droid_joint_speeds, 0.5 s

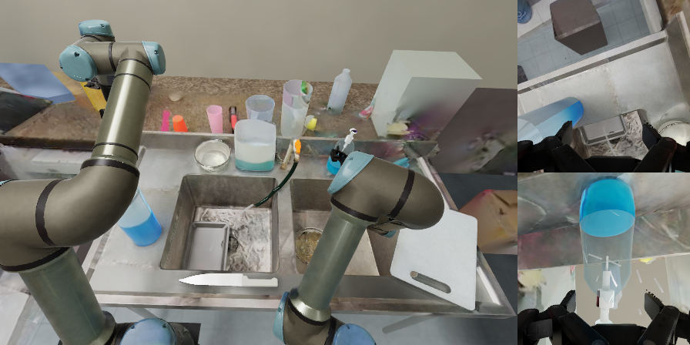R joints 63 -51 115 -230 -75 1, 727 -386 172, 95 -17 -25, 20 98 8, 87. L joints 95 -67 55 -71 -88 115, 599 450 362, -12 4 -99, 94 -33 -13, 88. Camera -57 2 951, 63 0 -77, 3 -100 3

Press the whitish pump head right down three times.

[-0.02, -0.09, 0.10, -0.01, 0.02, 0.00, 0.00, 0.00, 0.00, 0.00, 0.00, 0.00, 0.00, 0.00]
